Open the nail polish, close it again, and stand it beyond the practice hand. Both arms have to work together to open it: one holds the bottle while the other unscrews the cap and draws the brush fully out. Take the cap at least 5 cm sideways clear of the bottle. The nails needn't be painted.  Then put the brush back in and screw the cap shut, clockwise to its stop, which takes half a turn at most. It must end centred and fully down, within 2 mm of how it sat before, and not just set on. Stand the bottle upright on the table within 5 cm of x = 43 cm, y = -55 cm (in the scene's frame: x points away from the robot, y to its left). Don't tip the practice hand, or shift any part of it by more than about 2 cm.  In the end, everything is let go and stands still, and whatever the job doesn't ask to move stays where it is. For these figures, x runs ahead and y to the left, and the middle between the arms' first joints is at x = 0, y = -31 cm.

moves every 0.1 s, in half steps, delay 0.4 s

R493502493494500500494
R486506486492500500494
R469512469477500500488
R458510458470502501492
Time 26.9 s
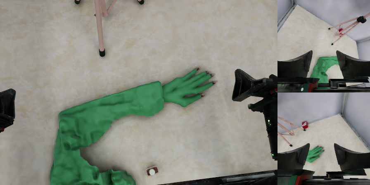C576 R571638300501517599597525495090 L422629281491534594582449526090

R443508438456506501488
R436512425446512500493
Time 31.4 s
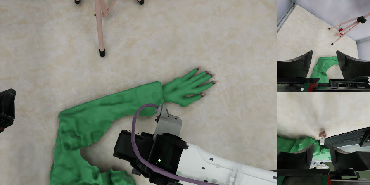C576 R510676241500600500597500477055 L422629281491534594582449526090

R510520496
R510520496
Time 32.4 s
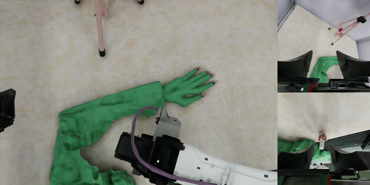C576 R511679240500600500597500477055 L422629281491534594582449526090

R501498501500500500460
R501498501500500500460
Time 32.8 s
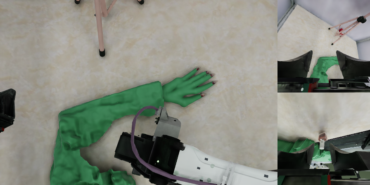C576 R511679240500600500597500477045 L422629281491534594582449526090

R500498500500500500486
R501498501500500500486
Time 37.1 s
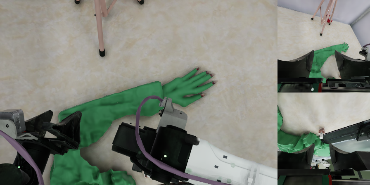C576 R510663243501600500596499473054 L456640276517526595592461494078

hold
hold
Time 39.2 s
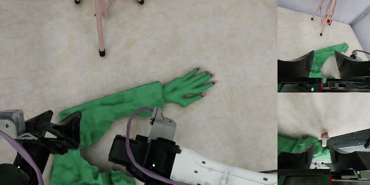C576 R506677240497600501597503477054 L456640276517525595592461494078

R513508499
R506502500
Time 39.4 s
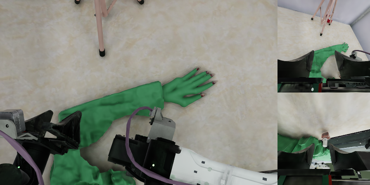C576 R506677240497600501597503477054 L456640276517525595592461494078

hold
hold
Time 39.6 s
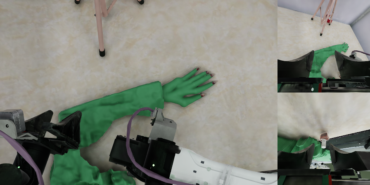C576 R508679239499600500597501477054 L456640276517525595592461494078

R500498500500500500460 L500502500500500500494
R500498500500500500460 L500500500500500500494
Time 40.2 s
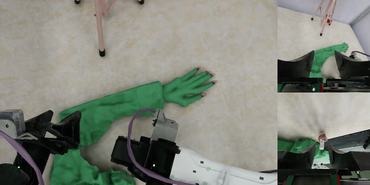C576 R509679239500600500597500477016 L456640276517525595592461494073

R500498500500500500486
R500492503
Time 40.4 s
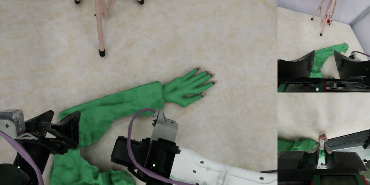C576 R509679239500600500597500477015 L456640276517525595592461494072

R500484503
R501466504
R500448506
R503422514 L510504499501500504500
R501402521501502504490 L521506499504502504500
R518398541501510504490 L547512499510506510500
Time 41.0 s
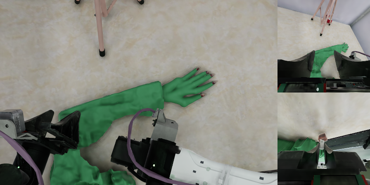C576 R509679239501600500597499477015 L456640276517525595592461494072

R535398561501518504490 L564518499516508513500
R561416589500530503490 L589530498524510521500
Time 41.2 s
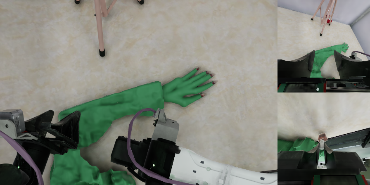C576 R509676239502600500597498477015 L456640276517525595592461494072

R575430606499538501490 L606528501531510525500
R586446623499544501490 L626520504542512528500
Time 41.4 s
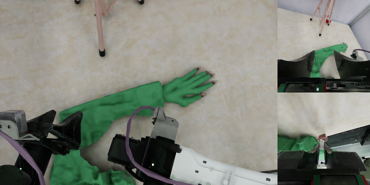C576 R509671241501600500597499475015 L460639276520523595591461490072

R589454631500548503490 L636508508551512525500
R586458631501548504490 L637498510554510520500
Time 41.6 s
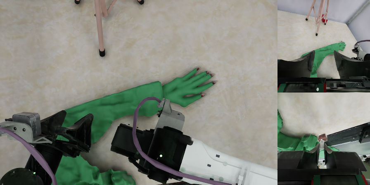C576 R512665247501600500594499467015 L468642275526521594592465483072

R584458629503546506490 L636488511555508513500
R569460612504538507490 L634474515549506501500
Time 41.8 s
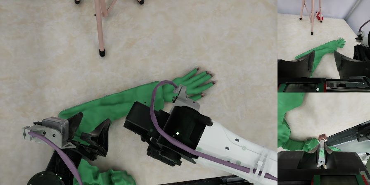C576 R518663257502600500589498454015 L479648274531519593593474474072

R558468598503530506490 L643460524547504493500
R540480565500520503490 L637466530535502487500
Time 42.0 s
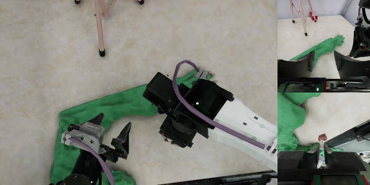C576 R526662268503600499580497441015 L492655274536516592593488465072

R526486545497512503490 L626486530527498490500
R511488523 L605502531516496493500
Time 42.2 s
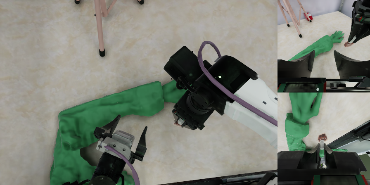C576 R532659278501600501571499430015 L502660273540511591592499460072

R504484513 L591512534510496496500
R500486506 L572514538504496499500
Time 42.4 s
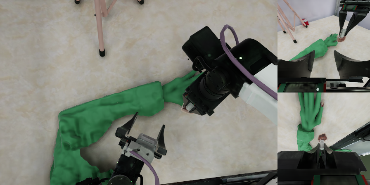C576 R537658285501600501565500424015 L514660275543502590590501457072

R499486504 L559512542
R499486504 L541510547
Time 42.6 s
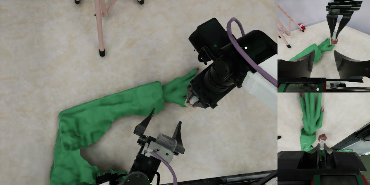C576 R538658287502600501563499422015 L524661278543497590590501457072

R497486506 L530512549
R497488506 L518516549500498508500
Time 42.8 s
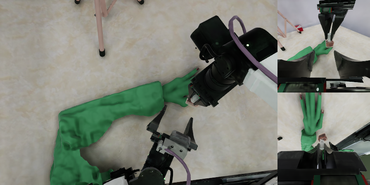C576 R538658287502600500563499422015 L530662281543495590590500457072

R497492503 L517518545499500510500
L516518530499502510500
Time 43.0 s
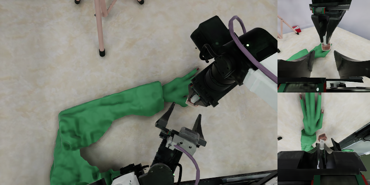C576 R538658287502600501563499422015 L535661283542492590591498458072

L514518520497504511500
L511514511497504508500
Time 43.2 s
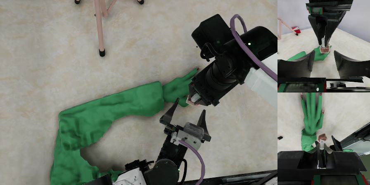C576 R538656288501600501563500422015 L536661287540492591591498459072

L510514510497502508500
L507514510497502508500
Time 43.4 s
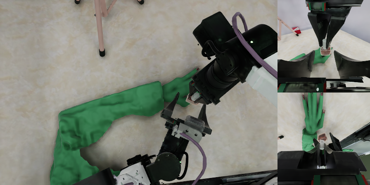C576 R538656288500600501564500423015 L537662290540492591592498460072

L506514508497502508500
L504514507497502508500
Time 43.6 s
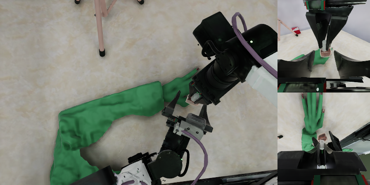C576 R538656288500600500564500423015 L537662290541492591591499459072

L504514507497502508500
L503512506499500507500
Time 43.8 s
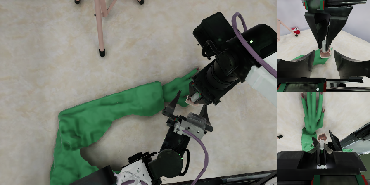C576 R538656288500600500564500423015 L538662290541492591591499459072

L503508503
L501506501
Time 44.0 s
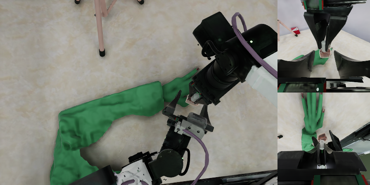C576 R538656288500600500564500423015 L538662290541493591591499459072

hold
hold
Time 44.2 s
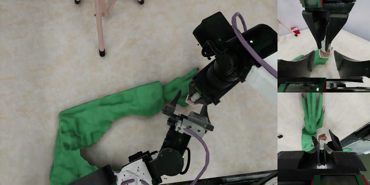C576 R538656288500600500564500423015 L538663291541494591591500459072

hold
hold
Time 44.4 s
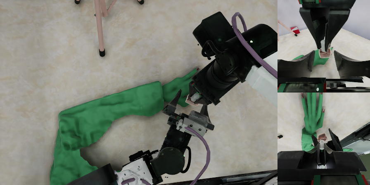C576 R538656288500600500564500423015 L538664291541495591591501459072

hold
hold
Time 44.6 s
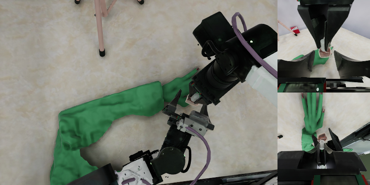C576 R538656288500600500564500423015 L538664291541495591591502459072

hold
hold
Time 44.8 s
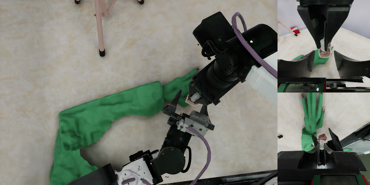C576 R538656288500600500564500423015 L538664291541495591591502459072

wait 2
L500498500500500497460
L500498500500500497460
L500496500500500497460
L500496500500500497465
L499498501500498497466
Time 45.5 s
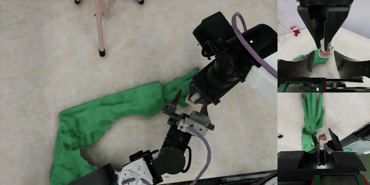C576 R538656288500600500564500423015 L538664291541495591591502459062

L499498501501498499467
L499498501501500499467
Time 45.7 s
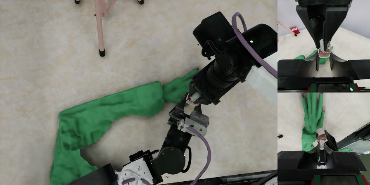C576 R538656288500600500564500423015 L538664291542495591591502458034

R500500500501486499490 L500498500
R500500500501472499490
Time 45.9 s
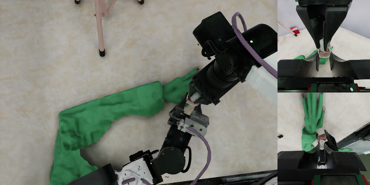C576 R538656288500600500564500423015 L538664291542495591591502458034

R497500503501436499490
R496502501500402497490
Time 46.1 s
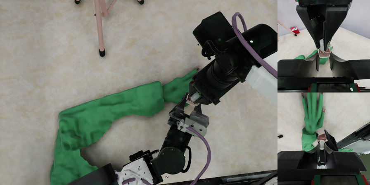C576 R538656288500600500564500423015 L539664291542495591591502458034

R494502503500370497490
R494502503501348499490
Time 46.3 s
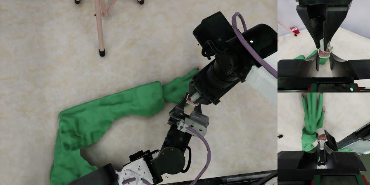C576 R538656288499600500565500424015 L539664291542494591591502458034

R496502499503338500490
R497502497503332500490
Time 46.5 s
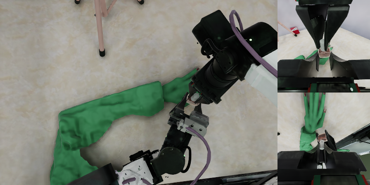C576 R538656288499600499576500435015 L539664291542494591591502458034

R499498496501350499490
R499494496501368499490
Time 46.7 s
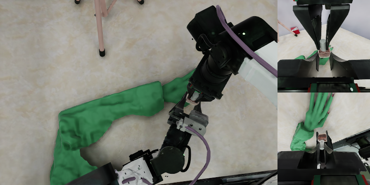C576 R537656289500600499592500462015 L538664292541494591591501459034

R500482494500408497490
R501470496499438499490
